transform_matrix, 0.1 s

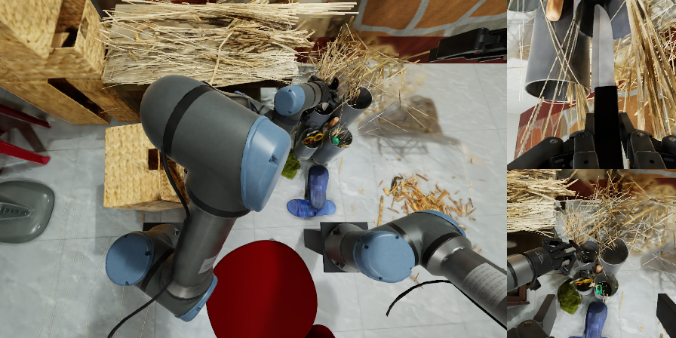R 375 -358 859, 51 2 -86, 2 -100 -2, 88. L 550 -279 503, 50 -64 -57, 79 62 0, 24. Camera 82 14 1183, 24 -1 -97, 0 -100 1
right matrix: 0.860 0.019 0.510 0.375 0.008 -1.000 0.023 -0.358 0.510 -0.016 -0.860 0.859; gripper: 0.088
left matrix: -0.354 0.787 0.505 0.550 0.451 0.617 -0.645 -0.279 -0.819 -0.001 -0.574 0.503; gripper: 0.024

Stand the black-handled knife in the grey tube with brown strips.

left matrix: -0.361 0.788 0.499 0.553 0.462 0.616 -0.638 -0.281 -0.810 0.000 -0.586 0.490; gripper: 0.000
